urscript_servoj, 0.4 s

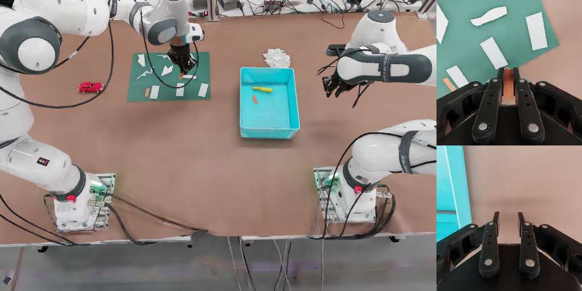R joints 16 -35 -7 -168 -6 133 16, 305 -474 184, -1 0 -100, -2 -100 0, 29. L joints -20 24 -22 -108 13 130 -18, 481 119 149, 1 2 -100, -52 -86 -2, 13. Camera -305 -22 1028, 43 0 -90, -3 -100 -2
servoj([0.2746, -0.6158, -0.1251, -2.9297, -0.1053, 2.3202, 0.2782]) # right
rq_move(172) # right
servoj([-0.3545, 0.4271, -0.3762, -1.8821, 0.2229, 2.2633, -0.3056]) # left
rq_move(217) # left

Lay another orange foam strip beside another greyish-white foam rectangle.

rq_move(171) # right
servoj([-0.3124, 0.4803, -0.2691, -1.9927, 0.1875, 2.4537, -0.5451]) # left
rq_move(255) # left
